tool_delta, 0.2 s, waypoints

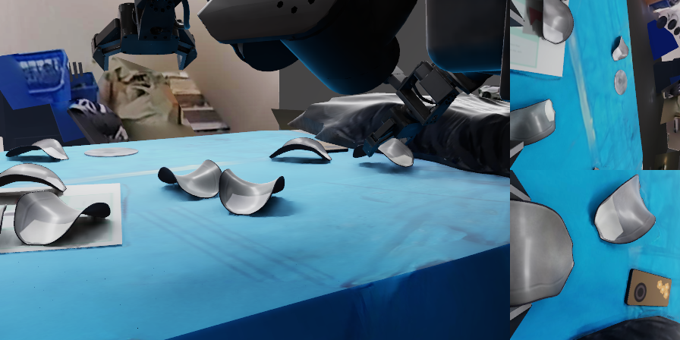R 285 208 1283, -38 76 53, 79 -4 61, 94. L -174 16 901, -25 57 78, 95 0 31, 107. Camera 245, 0 19 98, 100 0 0

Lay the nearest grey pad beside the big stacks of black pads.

R498501506500500500493
